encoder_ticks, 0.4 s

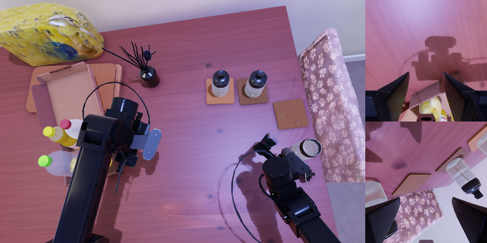R joints 23 93 53 -2 26 62, 417 -204 98, 78 -14 -61, 52 68 51, 79. L joints -14 125 128 -92 1 95, 405 214 170, 3 0 -100, -95 30 -3, 50. Camera 298 -5 851, 25 12 -96, 1 -99 -12
2313,3110,2646,2023,2348,2757,79,1893,3467,3505,999,2058,3132,50

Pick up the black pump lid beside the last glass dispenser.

2270,3014,2628,1859,2289,2872,79,1893,3467,3505,999,2058,3132,50
